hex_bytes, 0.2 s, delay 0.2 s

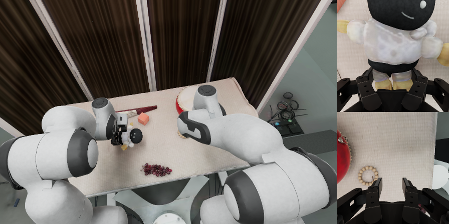R 127 926 488, -1 100 -1, 12 -1 -99, 37. L -308 1023 510, 0 100 -1, 13 0 -99, 64. Camera 1106, -2 83 55, 100 2 0

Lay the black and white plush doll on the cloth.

79A7859057F97FD7D48F96967F485E80B80E7E2B8B
